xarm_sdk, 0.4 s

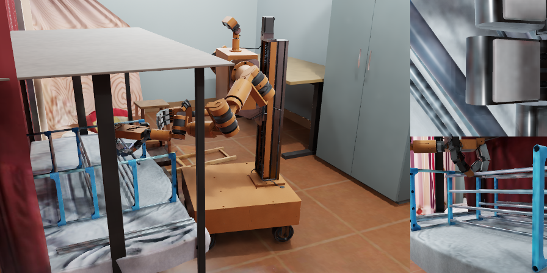R 321 -323 217, -5 99 12, -59 -12 80, 114, tips -131 -31 146, -225 -161 109, -204 -194 105, -174 -219 94. L 636 292 222, -9 -4 -100, 91 40 -9, 0, tips -139 68 119, -121 92 111, -67 84 92, -45 109 84. Base. Camera 587 2128 964, -17 -92 -34, -98 18 0
right.set_servo_cartesian([321.0, -322.7, 216.6, 81.7, 36.3, 177.9])
right.set_gripper_position(850)
right.move_thumb(-130.5, -30.8, 146.5)
right.move_index(-225.4, -161.1, 109.4)
right.move_middle(-203.7, -194.2, 105.2)
right.move_ring(-174.4, -219.1, 93.9)
left.set_servo_cartesian([636.0, 291.5, 221.7, -174.6, 0.0, 113.4])
left.set_gripper_position(0)
left.move_thumb(-139.4, 68.3, 118.5)
left.move_index(-121.1, 91.6, 110.9)
left.move_middle(-67.0, 84.2, 92.1)
left.move_ring(-45.4, 108.8, 83.6)
base.move(0.0, 0.0, 0.0)

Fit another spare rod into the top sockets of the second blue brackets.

right.set_servo_cartesian([321.0, -322.8, 216.6, 81.6, 36.3, 177.8])
right.set_gripper_position(847)
right.move_thumb(-131.2, -31.4, 146.0)
right.move_index(-224.9, -160.8, 109.7)
right.move_middle(-203.4, -194.0, 105.3)
right.move_ring(-174.0, -218.9, 94.2)
left.set_servo_cartesian([641.5, 288.4, 223.7, -174.6, -0.4, 113.0])
left.move_thumb(-140.0, 68.6, 118.0)
left.move_middle(-66.9, 84.1, 92.1)
left.move_ring(-45.3, 108.6, 83.4)
